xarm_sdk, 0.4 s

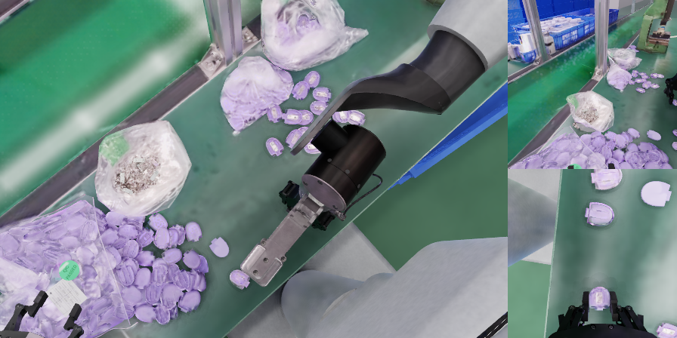R 195 -63 35, -3 14 -99, 99 16 0, 25. L 314 287 139, 45 -79 -43, -87 -50 0, 44. Camera 200 41 760, 14 -13 -98, -66 -75 1
right.set_servo_cartesian([195.3, -62.9, 35.0, -179.8, -8.2, 99.2])
right.set_gripper_position(302)
left.set_servo_cartesian([314.1, 287.2, 138.7, -179.8, -64.8, -60.5])
left.set_gripper_position(525)

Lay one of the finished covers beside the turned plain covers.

right.set_servo_cartesian([181.0, 1.1, 34.1, -179.6, -0.3, 89.4])
right.set_gripper_position(176)
left.set_servo_cartesian([314.1, 287.1, 138.7, -179.6, -64.8, -60.6])
left.set_gripper_position(526)
